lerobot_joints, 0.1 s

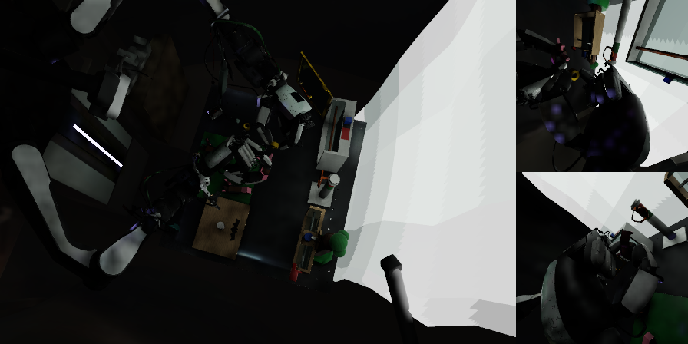R joints -42 -83 59 4 74 -148, 470 -2 177, 91 14 -39, -19 -70 -69, 23, tips 19 96 72, 20 48 77, 16 74 8, 35 72 0, 52 73 -14. L joints 31 -56 68 1 -33 3, 482 67 193, -13 -99 -1, 99 -13 4, 19, tips 33 -91 67, 30 -44 69, 21 -72 11, 36 -69 -3, 50 -67 -14. Camera 531 -268 1162, -7 25 -97, 97 26 0
{"right_j1.pos": -41.8, "right_j2.pos": -83.0, "right_j3.pos": 58.6, "right_j4.pos": 4.4, "right_j5.pos": 74.1, "right_j6.pos": -147.9, "right_grip.pos": 24, "right_thumb_x.pos": 19.4, "right_thumb_y.pos": 96.0, "right_thumb_z.pos": 72.3, "right_index_x.pos": 20.1, "right_index_y.pos": 48.0, "right_index_z.pos": 76.6, "right_middle_x.pos": 15.9, "right_middle_y.pos": 74.3, "right_middle_z.pos": 8.5, "right_ring_x.pos": 35.2, "right_ring_y.pos": 72.4, "right_ring_z.pos": -0.4, "right_little_x.pos": 51.5, "right_little_y.pos": 73.1, "right_little_z.pos": -14.1, "left_j1.pos": 31.2, "left_j2.pos": -56.3, "left_j3.pos": 67.9, "left_j4.pos": 1.2, "left_j5.pos": -33.3, "left_j6.pos": 2.6, "left_grip.pos": 20, "left_thumb_x.pos": 32.6, "left_thumb_y.pos": -90.8, "left_thumb_z.pos": 67.1, "left_index_x.pos": 30.3, "left_index_y.pos": -43.7, "left_index_z.pos": 68.6, "left_middle_x.pos": 20.5, "left_middle_y.pos": -71.8, "left_middle_z.pos": 11.5, "left_ring_x.pos": 35.6, "left_ring_y.pos": -69.5, "left_ring_z.pos": -3.0, "left_little_x.pos": 50.1, "left_little_y.pos": -67.5, "left_little_z.pos": -14.4}

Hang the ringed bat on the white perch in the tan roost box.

{"right_j1.pos": -41.5, "right_j2.pos": -83.1, "right_j3.pos": 58.5, "right_j4.pos": 4.3, "right_j5.pos": 74.3, "right_j6.pos": -148.3, "right_grip.pos": 0, "right_thumb_x.pos": 19.5, "right_thumb_y.pos": 96.0, "right_thumb_z.pos": 72.3, "right_index_x.pos": 20.1, "right_index_y.pos": 48.0, "right_index_z.pos": 76.6, "right_middle_x.pos": 15.9, "right_middle_y.pos": 74.3, "right_middle_z.pos": 8.5, "right_ring_x.pos": 35.2, "right_ring_y.pos": 72.4, "right_ring_z.pos": -0.4, "right_little_x.pos": 51.5, "right_little_y.pos": 73.1, "right_little_z.pos": -14.1, "left_j1.pos": 30.7, "left_j2.pos": -56.5, "left_j3.pos": 68.1, "left_j4.pos": 1.6, "left_j5.pos": -32.7, "left_j6.pos": 1.9, "left_grip.pos": 13, "left_thumb_x.pos": 32.6, "left_thumb_y.pos": -90.9, "left_thumb_z.pos": 67.1, "left_index_x.pos": 30.3, "left_index_y.pos": -43.0, "left_index_z.pos": 68.9, "left_middle_x.pos": 20.5, "left_middle_y.pos": -71.8, "left_middle_z.pos": 11.5, "left_ring_x.pos": 35.6, "left_ring_y.pos": -69.5, "left_ring_z.pos": -3.0, "left_little_x.pos": 50.0, "left_little_y.pos": -67.5, "left_little_z.pos": -14.5}
